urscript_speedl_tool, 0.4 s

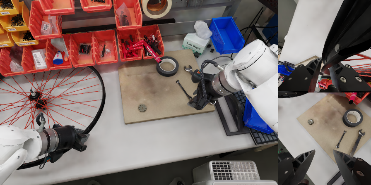R 209 614 317, -29 94 19, 55 0 84, 50. L -194 680 207, 41 83 38, -82 15 56, 12. Camera 771, 0 87 49, 100 0 0

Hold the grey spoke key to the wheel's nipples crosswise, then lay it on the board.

speedl(in_tool([0.000, 0.000, 0.000, 0.00, 0.00, 0.00]), a=5) # right
rq_move(103) # right
speedl(in_tool([-0.006, 0.052, -0.005, 0.04, 0.00, 0.03]), a=5) # left
rq_move(255) # left
